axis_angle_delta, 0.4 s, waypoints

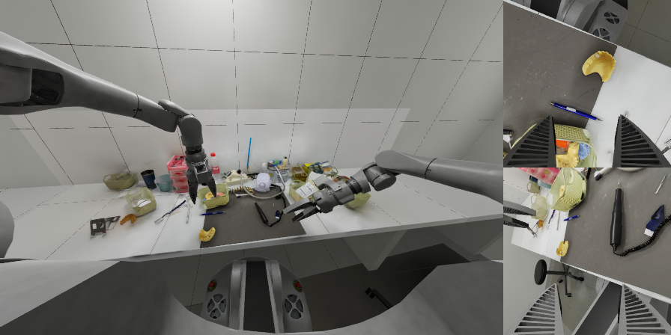R 184 -144 140, 0 81 -59, 25 -57 -78, 80. L 269 240 161, 6 1 -100, -49 87 -2, 84. Base. Camera -244 24 591, 88 0 -47, 0 -100 1

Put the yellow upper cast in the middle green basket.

right position: 0.0 0.0 0.0; gripper: 8.2
left position: -6.1 -1.1 -6.9; rotation: -0.01 0.17 -0.99 14.4; gripper: 8.6
base: 0.0 0.0 0.0
